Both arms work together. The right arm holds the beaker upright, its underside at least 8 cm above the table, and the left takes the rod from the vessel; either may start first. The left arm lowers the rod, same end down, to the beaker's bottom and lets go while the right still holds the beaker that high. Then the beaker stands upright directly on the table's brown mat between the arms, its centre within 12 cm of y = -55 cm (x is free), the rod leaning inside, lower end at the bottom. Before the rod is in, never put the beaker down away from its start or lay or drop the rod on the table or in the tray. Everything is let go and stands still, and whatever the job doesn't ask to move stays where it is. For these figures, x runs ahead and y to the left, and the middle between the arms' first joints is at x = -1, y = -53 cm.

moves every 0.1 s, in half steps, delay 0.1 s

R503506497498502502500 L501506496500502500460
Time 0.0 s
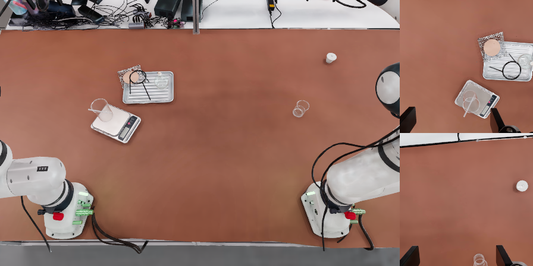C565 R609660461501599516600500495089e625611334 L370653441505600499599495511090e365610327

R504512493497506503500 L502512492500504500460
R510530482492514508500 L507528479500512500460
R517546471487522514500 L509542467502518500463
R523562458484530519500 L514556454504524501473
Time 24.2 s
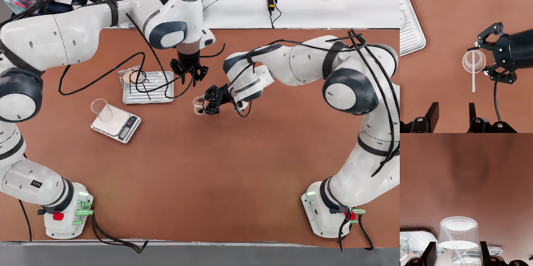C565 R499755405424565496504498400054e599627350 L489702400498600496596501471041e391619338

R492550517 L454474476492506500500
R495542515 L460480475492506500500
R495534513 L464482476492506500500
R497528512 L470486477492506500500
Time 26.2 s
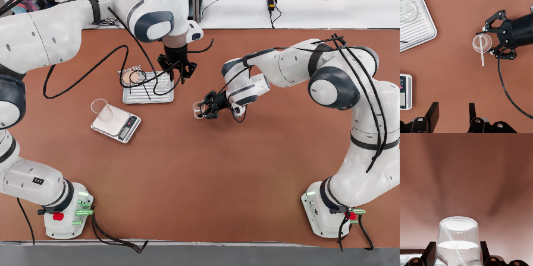C565 R498768407423564498503500400054e595635357 L480695397497600492595500468041e386614331

R500504498
R501504496
R501504496
R501504496
R501504496
R501504496
R501504496498500500535
R501504496498500500535
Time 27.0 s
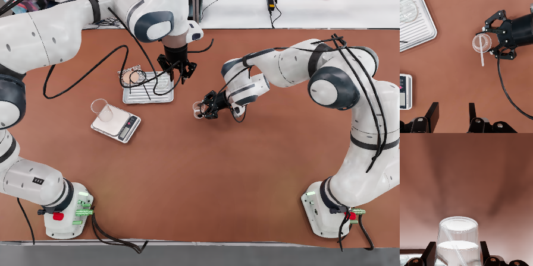C565 R498768407423564498503500400054e595635357 L480695397497600492595500468041e386614331

R501504496498500500535
R498500498500500502526
R498494502500500502517
R499490506502500502507
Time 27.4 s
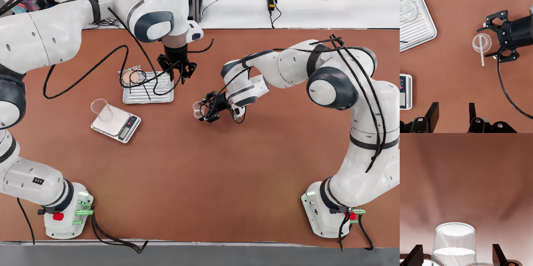C565 R498770406424565498503499400086e595636357 L480695397497600492595500468041e386614331

R499490504
R502492502
R502494500
R502494498
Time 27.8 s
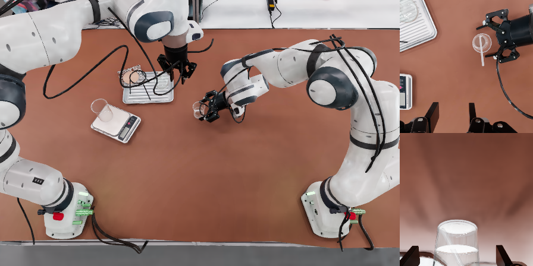C565 R498769407424565498503500400089e595636357 L480695397497600492595500468041e386614331

R502494498
R502494498
R502494498
R506490499
